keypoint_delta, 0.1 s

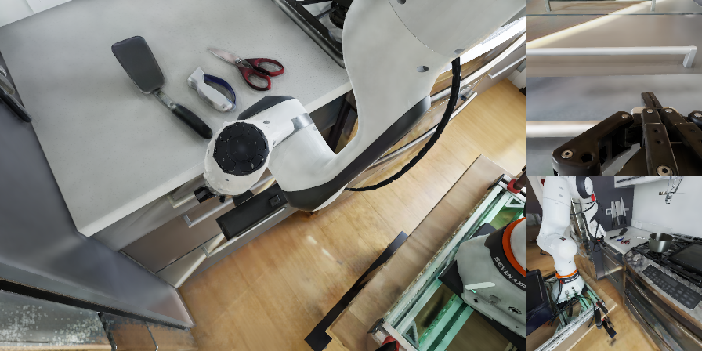R -95 689 319, -20 94 28, -83 -2 -55, 0. Camera 591, 0 89 45, 100 0 0

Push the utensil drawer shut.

R492499509508500506500500501
